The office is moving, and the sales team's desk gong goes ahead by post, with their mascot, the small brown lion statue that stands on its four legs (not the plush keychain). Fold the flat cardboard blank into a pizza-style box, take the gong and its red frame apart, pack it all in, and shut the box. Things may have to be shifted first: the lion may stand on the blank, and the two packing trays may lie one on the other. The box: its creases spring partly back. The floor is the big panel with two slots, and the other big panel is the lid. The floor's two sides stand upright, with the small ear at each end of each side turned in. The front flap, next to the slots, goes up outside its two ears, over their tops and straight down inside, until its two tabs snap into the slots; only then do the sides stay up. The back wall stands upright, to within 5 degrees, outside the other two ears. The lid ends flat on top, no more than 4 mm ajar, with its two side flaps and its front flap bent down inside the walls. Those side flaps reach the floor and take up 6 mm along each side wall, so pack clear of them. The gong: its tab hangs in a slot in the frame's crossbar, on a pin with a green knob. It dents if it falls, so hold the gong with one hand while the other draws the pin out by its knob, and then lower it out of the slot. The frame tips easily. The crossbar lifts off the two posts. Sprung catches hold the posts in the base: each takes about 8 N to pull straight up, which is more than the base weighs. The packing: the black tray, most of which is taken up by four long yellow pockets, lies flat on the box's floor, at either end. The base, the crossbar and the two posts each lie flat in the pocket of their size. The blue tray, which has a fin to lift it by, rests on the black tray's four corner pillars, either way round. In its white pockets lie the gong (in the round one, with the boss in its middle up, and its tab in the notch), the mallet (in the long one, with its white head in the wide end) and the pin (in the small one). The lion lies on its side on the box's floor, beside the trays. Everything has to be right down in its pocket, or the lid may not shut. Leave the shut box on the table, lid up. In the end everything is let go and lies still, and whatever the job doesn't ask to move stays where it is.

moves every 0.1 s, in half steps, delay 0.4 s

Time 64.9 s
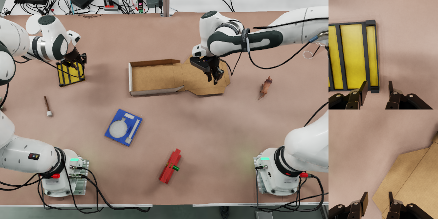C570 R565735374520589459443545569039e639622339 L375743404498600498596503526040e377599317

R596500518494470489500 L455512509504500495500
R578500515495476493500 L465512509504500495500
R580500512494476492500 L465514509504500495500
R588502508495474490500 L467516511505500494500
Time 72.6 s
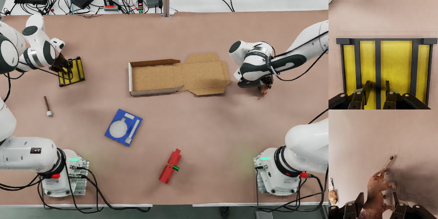C570 R643753374567569472437573527054e652617333 L351759407501600500595499531030e369608328

R501498498500500500460 L503500500500500500470
R493506502502500504461 L503502497499500502485
R494506500500500503461 L501502496499500502491
R494506500500500503461 L501502496499500502491
R494506500 L501502496499500502491
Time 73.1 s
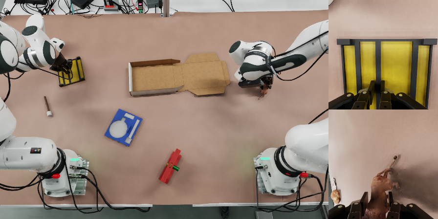C570 R644752374568567471438574526039e651617333 L351759407501600500595499531012e369608328

R494506500
R494506500
R494506500
R494506500
R494506500
R494506500
R494504500
R494504500 L498502496
R494500500 L498492496
R494494500 L497482497
R494490500 L495472496
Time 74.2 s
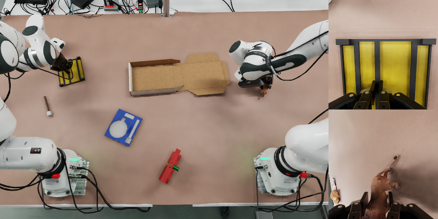C570 R644752374568567471438574526039e651617333 L351759407501600500595499530009e370608328

R494486500 L495460496
R494480500 L498440496
R497474497 L501422496
R500470494 L525416495
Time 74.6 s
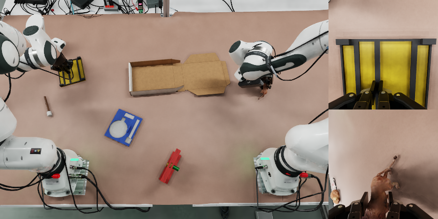C570 R644752374568567471438574526039e651617333 L352759407500600500596500530009e370608328

R502466491 L549418492502500501491
R506466490 L548432491
R511462488 L559442488502502501491
R512460486 L563448486502502501491
